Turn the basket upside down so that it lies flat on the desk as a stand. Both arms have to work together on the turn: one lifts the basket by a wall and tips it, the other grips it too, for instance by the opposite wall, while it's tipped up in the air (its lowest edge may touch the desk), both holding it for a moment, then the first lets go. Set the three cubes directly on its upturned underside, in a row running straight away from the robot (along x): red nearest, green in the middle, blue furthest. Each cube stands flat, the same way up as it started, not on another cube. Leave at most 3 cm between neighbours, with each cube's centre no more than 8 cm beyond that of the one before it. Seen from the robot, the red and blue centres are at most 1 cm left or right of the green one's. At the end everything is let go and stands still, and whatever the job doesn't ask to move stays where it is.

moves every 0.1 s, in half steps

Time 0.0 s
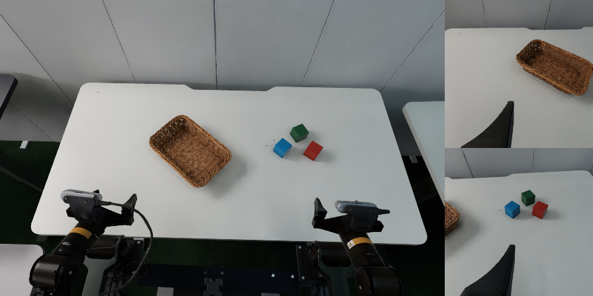C562 R579672307502554584600505494098 L431669311517553583599494484099

L509500512492500494500
L519500526482500486500
L529500544472500478492
L537496559468498471492
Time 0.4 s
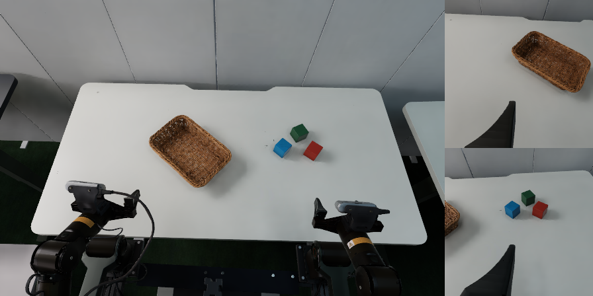C562 R579672307502554584600505494098 L434670315520562576598486486093

L541500566465494467491
L540506571465492465495
L538514573465488467493
L537520575465486467495
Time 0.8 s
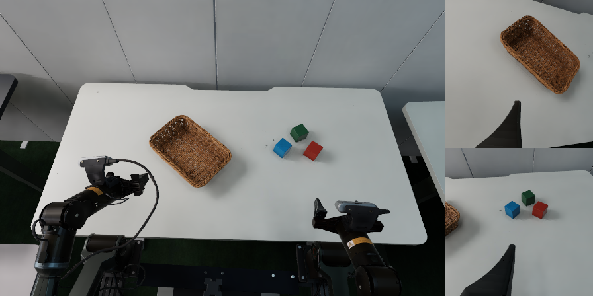C562 R579672307502554584600505494098 L440673326529573562594467496084

L533528576466482469493
L532534574464482472495
L528540573464480472493
L526546572465480474495
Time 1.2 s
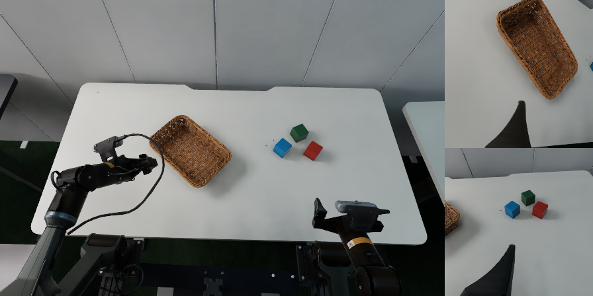C562 R579672307502554584600505494098 L445680337535581548588454513075

L524552566468478477494
L519556563468476479500
L517562560469474481494
L518564555469476481495
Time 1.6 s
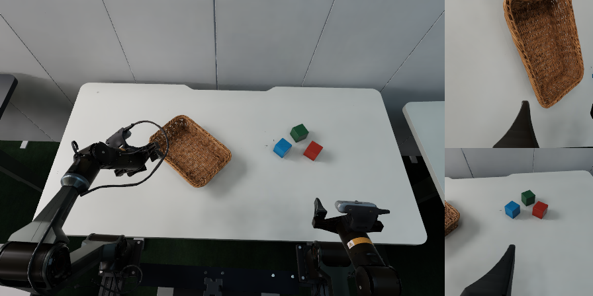C562 R579672307502554584600505494098 L448690347539585535580450534067

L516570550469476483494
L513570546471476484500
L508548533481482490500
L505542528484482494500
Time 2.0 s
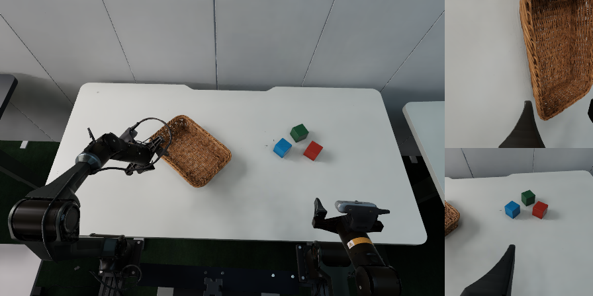C562 R579672307502554584600505494098 L450701353541587526572451550063

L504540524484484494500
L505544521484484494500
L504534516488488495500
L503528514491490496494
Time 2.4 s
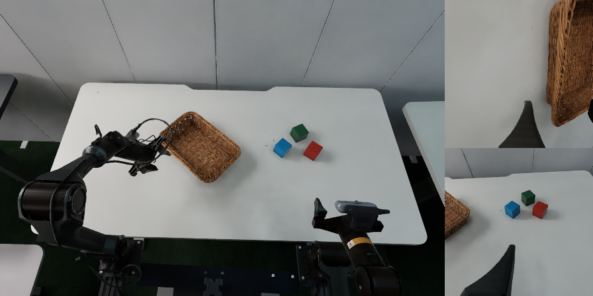C562 R579672307502554584600505494098 L450708355541588522567454559061

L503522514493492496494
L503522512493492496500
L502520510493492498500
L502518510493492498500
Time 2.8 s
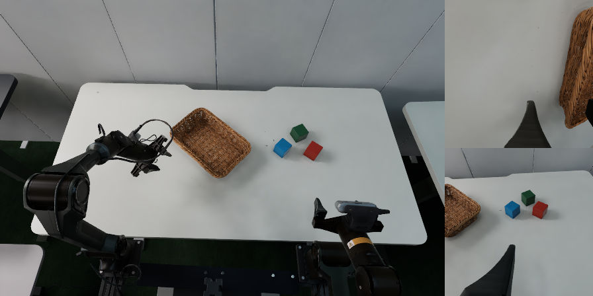C562 R579672307502554584600505494098 L450711356542589519564456563057

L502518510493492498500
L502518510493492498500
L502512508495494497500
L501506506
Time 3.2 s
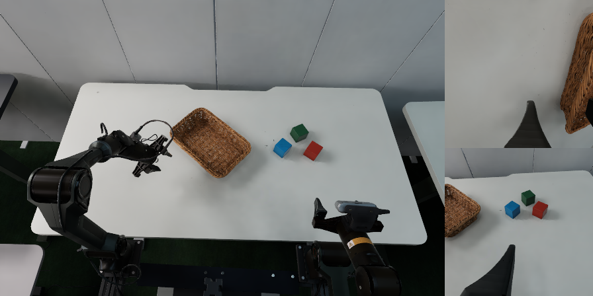C562 R579672307502554584600505494098 L450714357542589518562458566057

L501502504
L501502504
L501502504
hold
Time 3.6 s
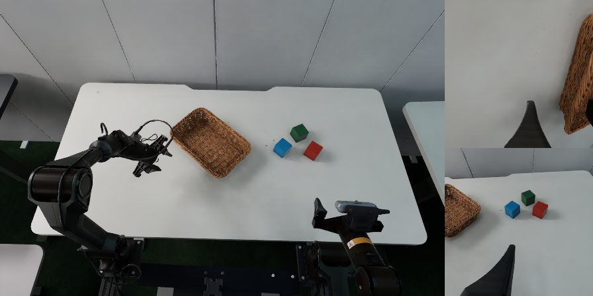C562 R579672307502554584600505494098 L451714357542589518561458567057

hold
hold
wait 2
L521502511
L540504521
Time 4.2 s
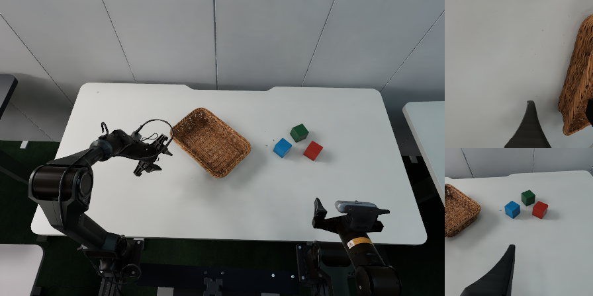C562 R579672307502554584600505494098 L451714358542589518561458567057

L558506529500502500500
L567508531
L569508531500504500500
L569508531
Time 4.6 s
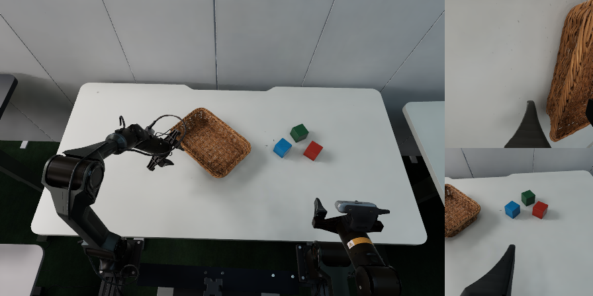C562 R579672307502554584600505494098 L463716364543589518561457567057

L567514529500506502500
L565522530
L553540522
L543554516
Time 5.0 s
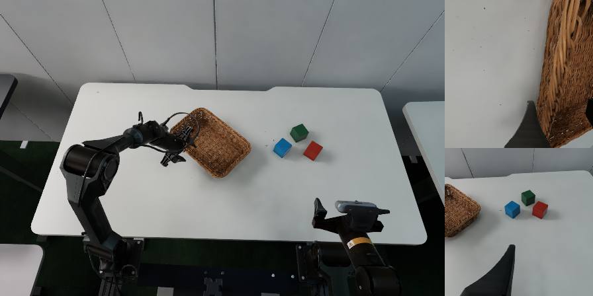C562 R579672307502554584600505494098 L472721369542589517562458566057

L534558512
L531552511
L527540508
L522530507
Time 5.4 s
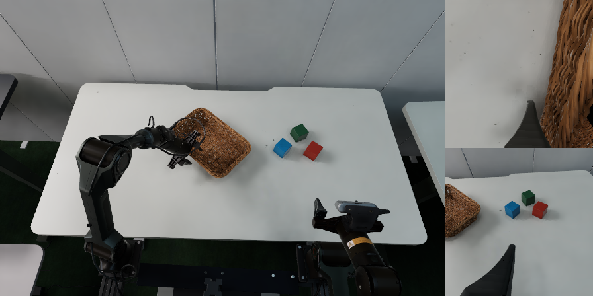C562 R579672307502554584600505494098 L476730371542589516562459567057

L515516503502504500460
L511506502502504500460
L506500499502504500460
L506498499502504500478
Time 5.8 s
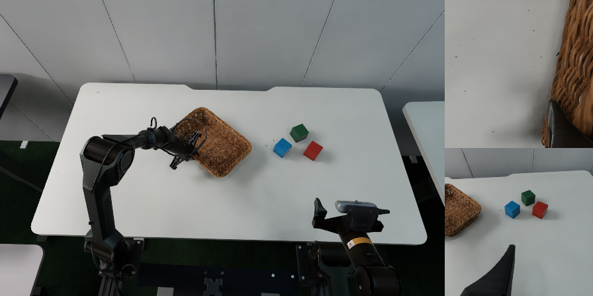C562 R579672307502554584600505494098 L477731371542589517562458567012

L506498499502502500490
L505498497502502500490
L503498497502502500490
R511486520508504498500 L504470501504506501490
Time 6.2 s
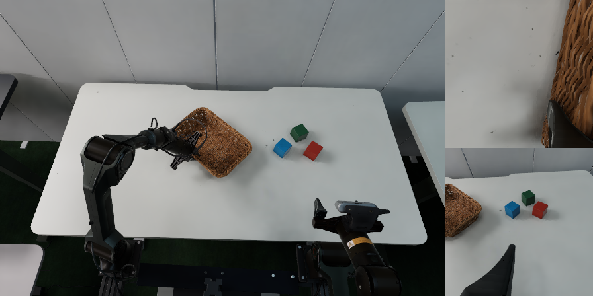C562 R579672307502554584600505494098 L478731371543589517562458566012

R521474542516508496500 L503442505506508501490
R527460561521512493500 L505434519514520499490
R532452571525512492500 L508436535522532497490
R528446573524510490500 L509444545528540497490
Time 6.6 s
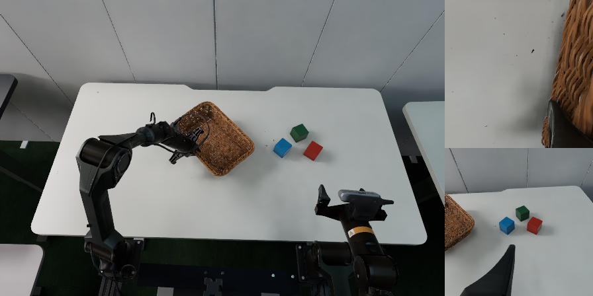C562 R582666316508545589599503490098 L479725374544588518570454555012

R526444572525508492500 L505446548533542498490
R518442574524504490500 L505448548532540496490
R514442573524502490500 L505448546532540496490
R506442575524500490500 L505448546533538498490
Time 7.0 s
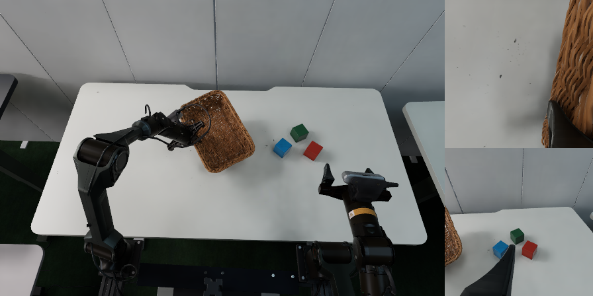C562 R585658327512533594599499488098 L480718382550584522579446528012

R501442574524498490500 L504452542533538498490
R498442575524494490500 L502452541533538498490
R494440576522492490500 L502452541534538498490
R494440578522494490500 L502450541535536500490
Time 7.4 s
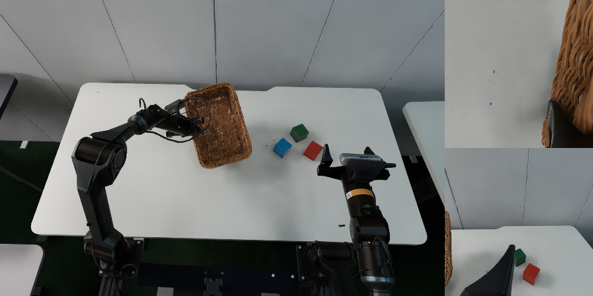C562 R584651339510523597600497491098 L480712388555579526582443499012

R498440579522494490500 L502450541535536500490
R490446579521492493500 L501448537535536500490
R482450578519488493500 L499448537537536499490
R471456577519484493500 L498446535537534499490
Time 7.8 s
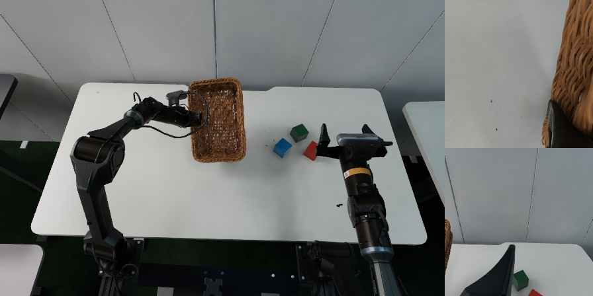C562 R582644352506514599600495495098 L479705394559575530580448471012

R463460577517480494500 L498446535537532499490
R454466575516478496500 L498444533537532501490
R448472572514474499500 L497444532539532501490
R440480568513472501500 L497442530539532501490
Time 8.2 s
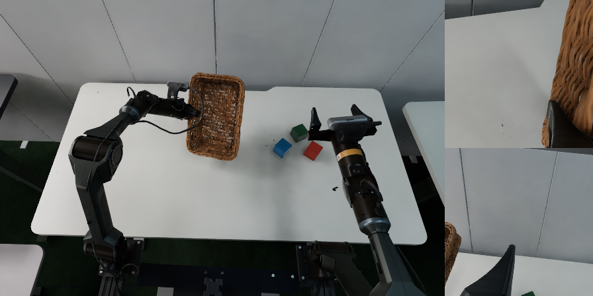C562 R576641364495508600600492506098 L479699400564569534573459446012

R433488564511468502500 L497442530539530501490
R428498559507468502500 L496442528539530501490
R424500553505466505500 L494442528540528503490
R423506547501466506500 L494440526540528503490
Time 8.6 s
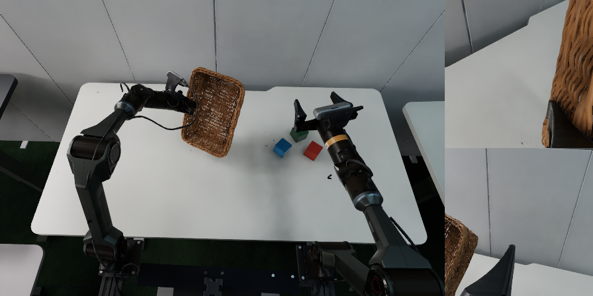C562 R566643373480507598598494521098 L478693405567564537565474428012

R422512544499464506500 L494440524540528503490
R421520538498464507500 L493438522540526503490
R420526534496464507500 L493440520540526503490
R418530528494464508500 L494444516535522502490
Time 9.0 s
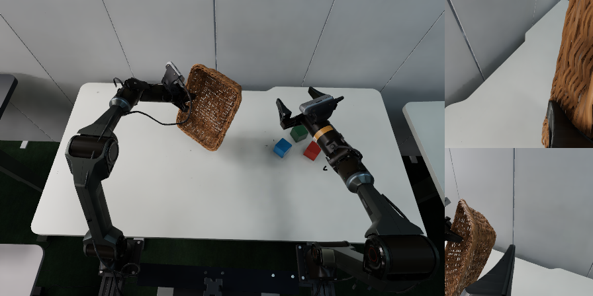C562 R553649380459509591591498541098 L476684410571557541551498414012

R419532524492464508500 L495450514531520501490
R422536519488464509500 L498464507518512498490
R423540514487462507500 L500474502507506496490
R424544508485462508500 L502482500501502494490
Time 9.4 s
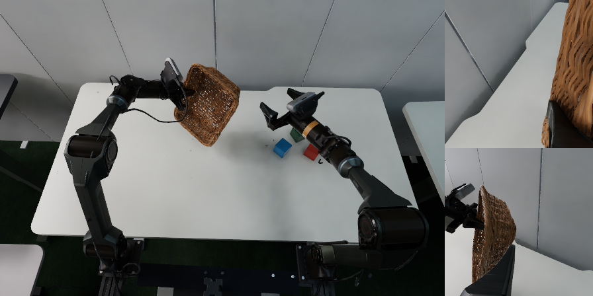C562 R542655383444513582583505555098 L475681411573554542545508411012

R425548504483464508500 L501484498499500494490
R428550499482464509500 L501484498499500494490
R431550496482466509500 L501484498499500494490
R452534495487476507500 L500484498
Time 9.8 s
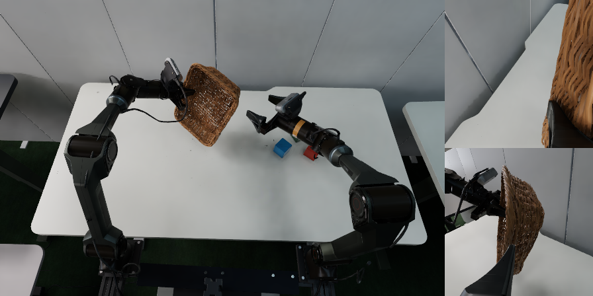C562 R530666383428519567569517570098 L476681411573554542545508411012

R459528493489478507500 L500488500
R463524492491480504500 L500490500
R465524492491480504500 L500492500
R469522491491484504500 L500496500
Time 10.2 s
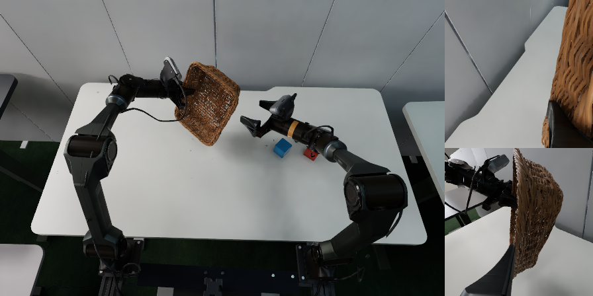C562 R525671382422522558562523575098 L476680411574553542545506411012

R478512495495488503500 L500496500
R481510496495490503500 L500496500
R483508498497490503500
R483510496495490503500
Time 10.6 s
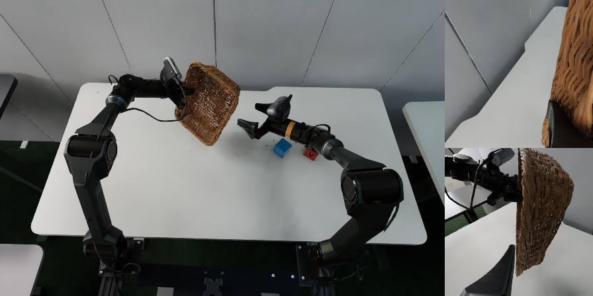C562 R523674382419523554558526577098 L476680411574553542545506411012

R483508496495490503500
R483508496495492503500
R483508496497492503500
R485506497499492502500
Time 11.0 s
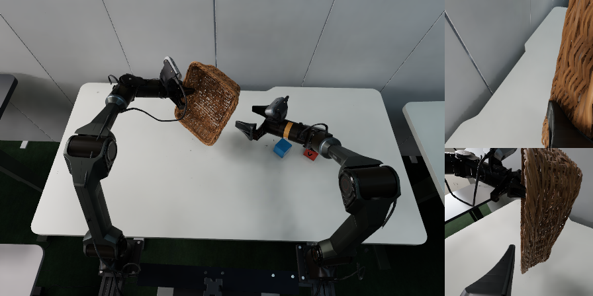C562 R521676381417523551556530578098 L476679411574553542545507411012

R489500498500494502500
R494496499
R496496499
R496496499
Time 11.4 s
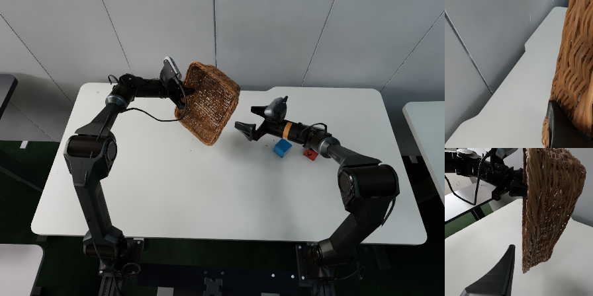C562 R520676381416523549554530578098 L476679411574553542545507411012

R496496499
R496496501
hold
hold
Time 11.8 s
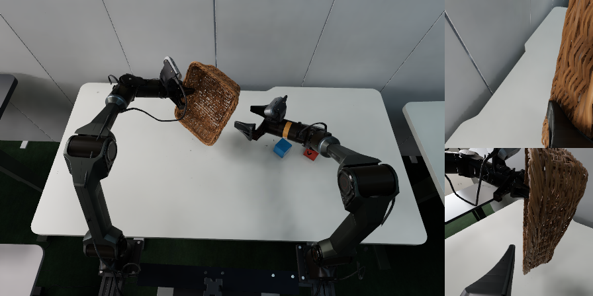C562 R520676381416523548553530579098 L476679411574553542545507411012

hold
hold
R481512515
R462522532501500498500
R450528541504502501500
